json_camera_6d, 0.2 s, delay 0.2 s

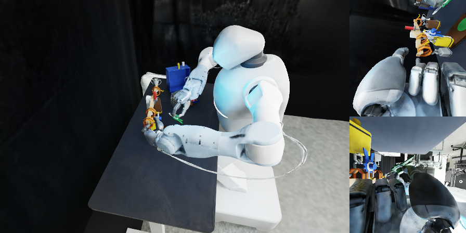R 12 -2 1129, -31 95 -2, 77 26 59, 17, tips -51 -81 195, -47 -103 195, -27 -76 98, -7 -80 92, 11 -87 83. L -106 29 966, -2 -54 84, -59 68 43, 38, tips -50 73 198, -49 120 198, -22 76 100, -3 78 94, 16 85 83. Camera 973, 0 -74 -67
{"right": {"position": [0.012, -0.002, 1.129], "rotation": [-0.566, -0.166, 0.808, 0.765, 0.260, 0.589], "gripper": 0.017, "thumb": [-0.051, -0.081, 0.195], "index": [-0.047, -0.103, 0.195], "middle": [-0.027, -0.076, 0.098], "ring": [-0.007, -0.080, 0.092], "little": [0.011, -0.087, 0.083]}, "left": {"position": [-0.106, 0.029, 0.966], "rotation": [0.805, 0.489, 0.335, -0.593, 0.681, 0.430], "gripper": 0.038, "thumb": [-0.050, 0.073, 0.198], "index": [-0.049, 0.120, 0.198], "middle": [-0.022, 0.076, 0.100], "ring": [-0.003, 0.078, 0.094], "little": [0.016, 0.085, 0.083]}}

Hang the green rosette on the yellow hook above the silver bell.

{"right": {"position": [-0.038, 0.036, 1.062], "rotation": [-0.743, -0.466, 0.480, 0.418, 0.237, 0.877], "gripper": 0.000, "thumb": [-0.051, -0.081, 0.195], "index": [-0.047, -0.103, 0.195], "middle": [-0.027, -0.076, 0.098], "ring": [-0.007, -0.080, 0.092], "little": [0.011, -0.087, 0.083]}, "left": {"position": [-0.106, 0.029, 0.966], "rotation": [0.805, 0.490, 0.335, -0.593, 0.680, 0.430], "gripper": 0.041, "thumb": [-0.050, 0.073, 0.198], "index": [-0.049, 0.120, 0.198], "middle": [-0.022, 0.076, 0.100], "ring": [-0.003, 0.078, 0.094], "little": [0.016, 0.085, 0.083]}}
